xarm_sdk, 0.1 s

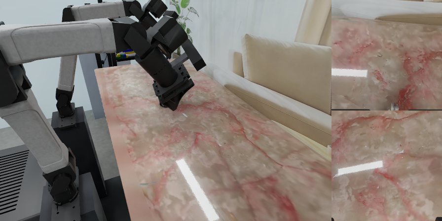R 348 -192 224, 61 11 -79, -13 -96 -23, 31. L 490 155 246, 71 -6 -70, 0 -100 8, 5. Camera 142 -631 530, 32 76 -56, 92 -39 0
right.set_servo_cartesian([348.0, -192.0, 224.1, -163.4, -34.9, -17.6])
right.set_gripper_position(362)
left.set_servo_cartesian([490.2, 154.5, 246.0, 173.7, -45.4, 4.4])
left.set_gripper_position(58)

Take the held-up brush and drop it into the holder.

right.set_servo_cartesian([343.3, -207.3, 227.5, -171.3, -41.0, -9.9])
right.set_gripper_position(360)
left.set_servo_cartesian([490.2, 154.5, 246.0, 173.7, -45.5, 4.4])
left.set_gripper_position(0)
